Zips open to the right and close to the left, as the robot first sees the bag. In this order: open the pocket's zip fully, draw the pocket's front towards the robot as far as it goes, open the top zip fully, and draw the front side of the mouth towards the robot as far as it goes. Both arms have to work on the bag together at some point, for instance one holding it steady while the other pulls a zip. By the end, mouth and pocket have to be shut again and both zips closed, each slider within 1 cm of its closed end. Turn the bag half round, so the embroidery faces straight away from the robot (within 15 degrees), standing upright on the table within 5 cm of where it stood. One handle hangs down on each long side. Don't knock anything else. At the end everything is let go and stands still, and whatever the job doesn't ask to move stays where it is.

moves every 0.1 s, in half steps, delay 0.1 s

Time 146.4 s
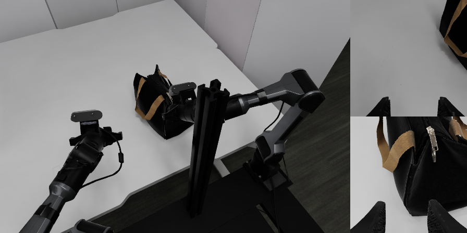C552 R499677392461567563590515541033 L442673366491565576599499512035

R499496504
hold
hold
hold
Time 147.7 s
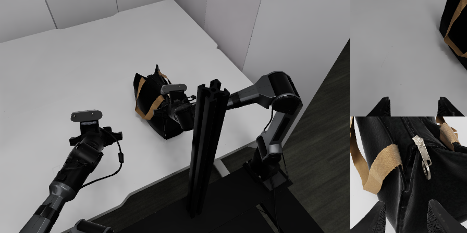C552 R495687404476566571597512522033 L442673366491565576599499512035

R486520525499510504500
R489514517497506503500
R492512514
R493512512
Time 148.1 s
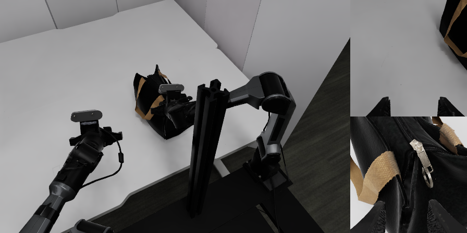C552 R493690408480566573598512516033 L442673366491565576599499512035

R492512514
R492514514
R492514514
R494510509
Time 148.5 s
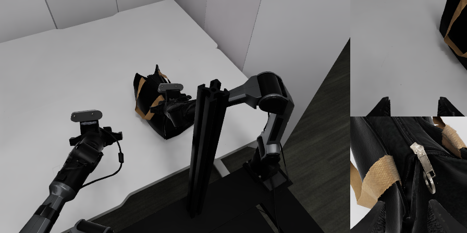C552 R492692410480566572598513516033 L442673366491565576599499512035

R496508505
R497506503
R497504501499500502466
R499504502499500502466
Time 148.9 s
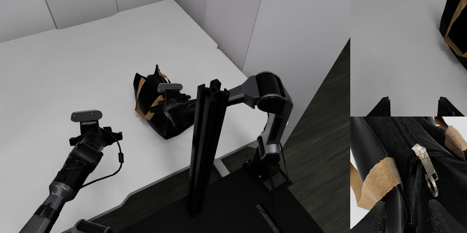C552 R492692410480566572598513516025 L442673366491565576599499512035

R499504502499500502482
R499504502499500502486
R500504500499500502486
R500504500500500500486
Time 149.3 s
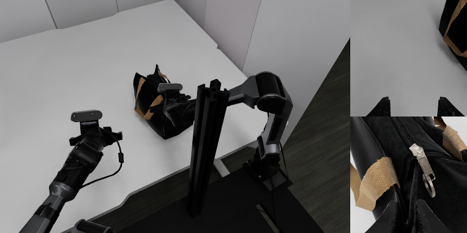C552 R492693411480566572598513515014 L442673366491565576599499512035

hold
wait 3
R517500500498484499490
R534498501498468499490
R546494503499454497490
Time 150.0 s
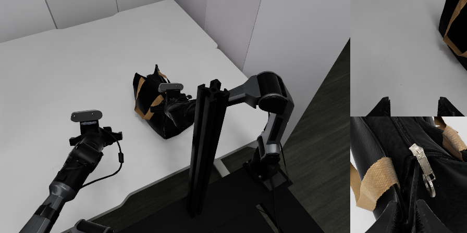C552 R493693411476566572597514520014 L442673366491565576599499512035

R548492504501450498490
R543492506501448498490
R539490505503448499490
R528488505503454499490
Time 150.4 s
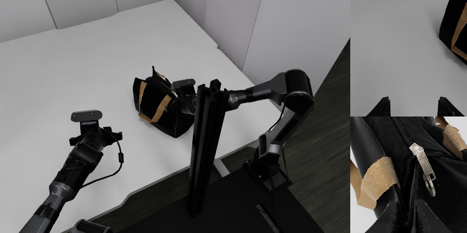C552 R502693412459567562589514543014 L442673366491565576599499512035

R520488504502462501490
R516486502502468501490
R514488501504470501490
R511488500504474501490
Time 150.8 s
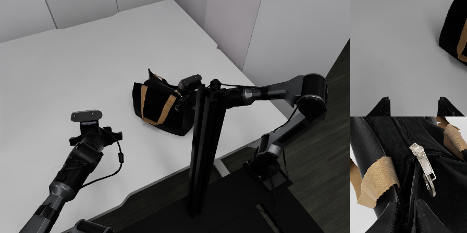C552 R506693414448568552579514559014 L442673366491565576599499512035

R504488500504480501490
R503486499503484503490
R503486499503486503490
R503488499503486503490
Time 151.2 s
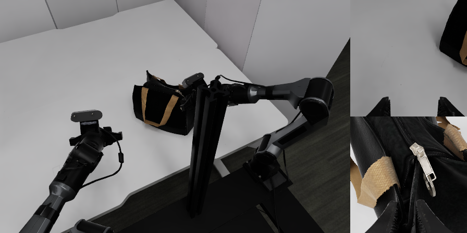C552 R508693415444568547573514566014 L442673366491565576599499512035

R502486501503486503490
R500486500503486503490
R500488500503486503490
R500488500503486503490
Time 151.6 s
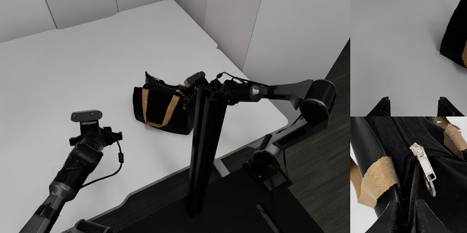C552 R509693415441568543569515571014 L442673366491565576599499512035

R502488501503486503490
R504488501503484503490
R504486501503482503490
R504486501503480503490
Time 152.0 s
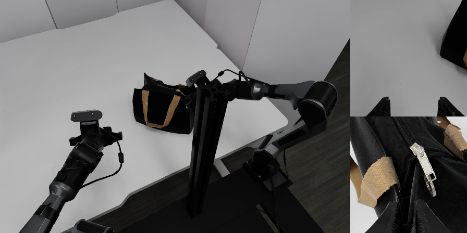C552 R511693416438568539564515575014 L442673366491565576599499512035

R504486501503480503490
R503486503503480503490
R501486503503478503490
R500484504503476503490
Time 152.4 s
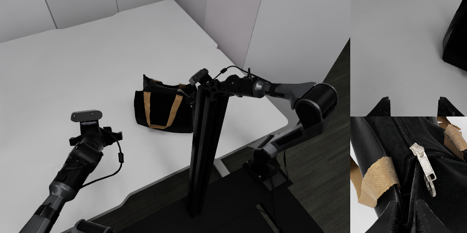C552 R513693417435568534557515581014 L442673366491565576599499512035

R500484506503472503490
R499484508503470503490
R499484508502468505490
R502484512502460505490
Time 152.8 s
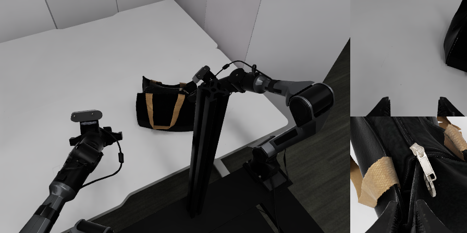C552 R515692419432568526548515586014 L442673366491565576599499512035

R503482514502452505490
R499484508502462505490
R496482505502462505490
R495482507502462505490
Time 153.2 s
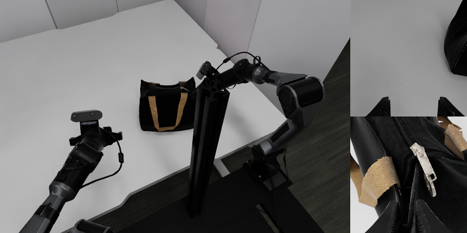C552 R517693422428568513531516594014 L442673366491565576599499512035

R495482507502462505490
R495482502503470508490
R493482501503472508490
R494482504501468507490
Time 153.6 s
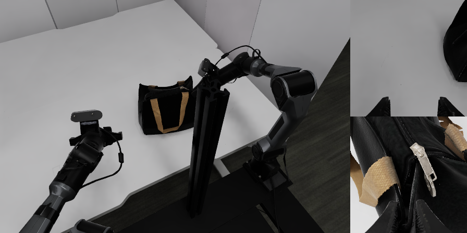C552 R518693424427568501517516597014 L442673366491565576599499512035

R493482508502464505490
R494482504502470505490
R492484499502480505490
R491484494501486507490
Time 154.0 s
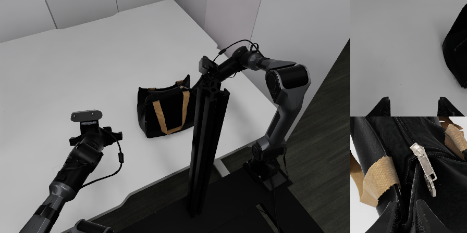C552 R519692427427568492504517599014 L442673366491565576599499512035

R492484493501490507490
R492482493501492507490
R490484494502492505490
R491484494502494505490
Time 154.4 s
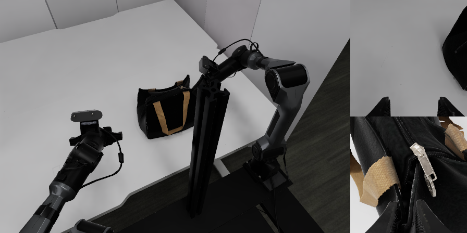C552 R519693426427568490501517599014 L442673366491565576599499512035

R493484497502496505490
R494486500
R495488502
R495492502
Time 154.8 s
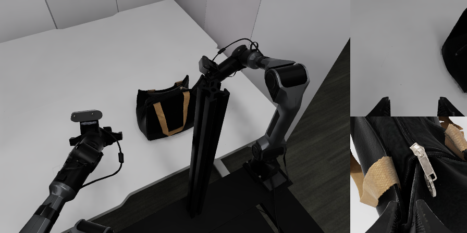C552 R519692426427567488499517599014 L442673366491565576599499512035

R497494503
R497496501
hold
hold
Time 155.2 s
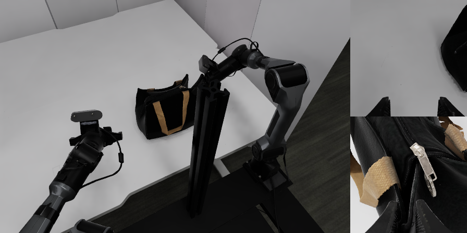C552 R518691426426566488499516599014 L442673366491565576599499512035

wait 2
R500502500
R500506500
R500508500500500500523
R500508500500500500523
R502508501500502500516
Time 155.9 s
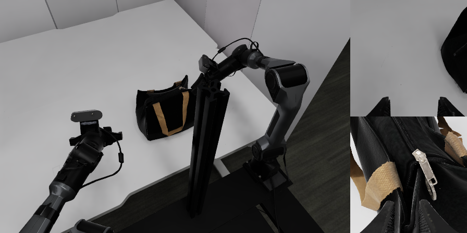C552 R518690426425565489499516599026 L442673366491565576599499512035

R504512500
R507514499
R507518499498500495500
R507516499498500495500
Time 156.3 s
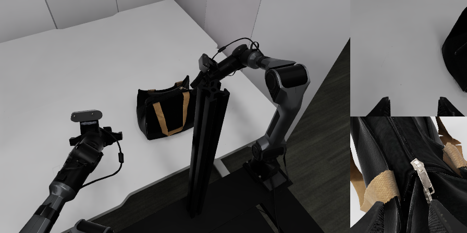C552 R517689426424564489498515599035 L442673366491565576599499512035

R524498499498510495500
R542480502498520495500
R551464503499532497500
R549458502498540499500
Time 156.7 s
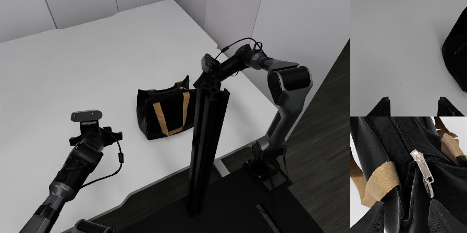C552 R521688426425565494504515599035 L442673366491565576599499512035

R546458499498544499500
R548458498496548499500
R551454497498548499500
R552452495498548499500
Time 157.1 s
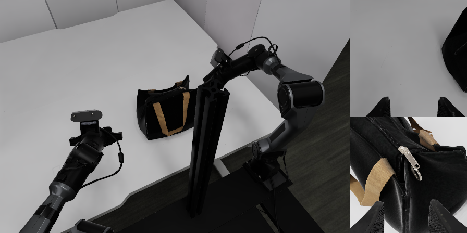C552 R528680425425565512527514595035 L442673366491565576599499512035

R552450493498548499500
R553448491498550499500
R538468496497534501500
R522486500497520501500
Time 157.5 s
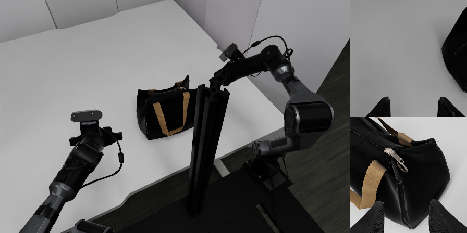C552 R536671423430565530550515585035 L442673366491565576599499512035

R509500504498508499500
R506502502
R505500504
R503500503
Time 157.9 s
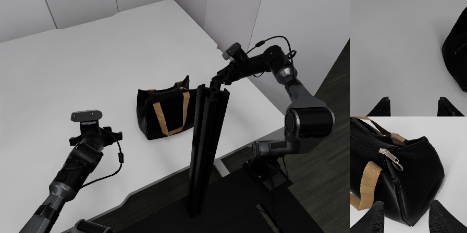C552 R537670423432566532554515583035 L442673366491565576599499512035

R503500503
hold
hold
hold
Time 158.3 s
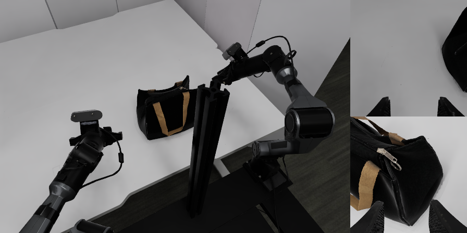C552 R538670424432566533555515582035 L442673366491565576599499512035

hold
hold
hold
hold
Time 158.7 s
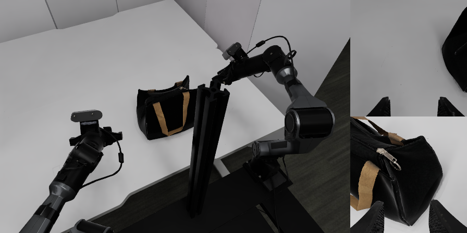C552 R538670424432566533555515582035 L442673366491565576599499512035

hold
hold
hold
hold
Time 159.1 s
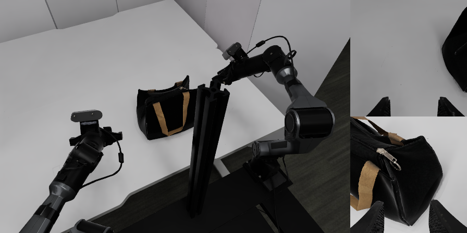C552 R538670424432566533555515582035 L442673366491565576599499512035

hold
hold
hold
hold
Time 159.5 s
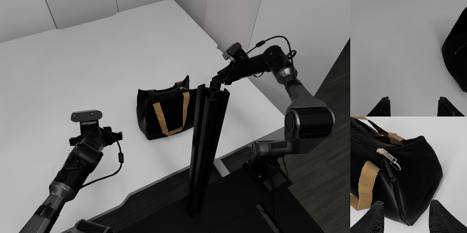C552 R538670424432566533555515582035 L442673366491565576599499512035

done
